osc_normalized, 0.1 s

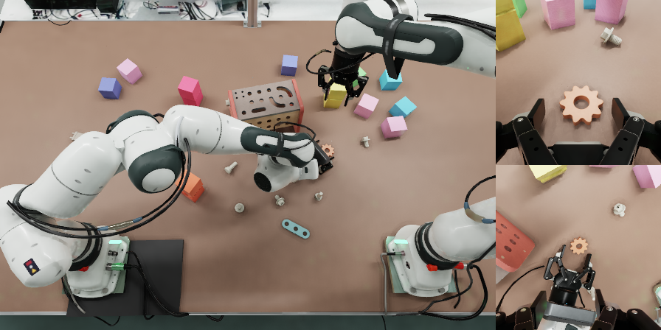R 417 -244 253, -34 -1 -94, -45 -87 18, 60. L 349 -261 17, 51 -70 -49, -81 -58 -1, 80. Camera -87 27 1040, 35 0 -94, 0 -100 0

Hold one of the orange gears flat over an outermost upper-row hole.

[0.000, 0.000, 0.000, 0.000, 0.000, 0.000, -0.35, 0.000, 0.000, -0.003, 0.005, 0.002, -0.001, -0.81]
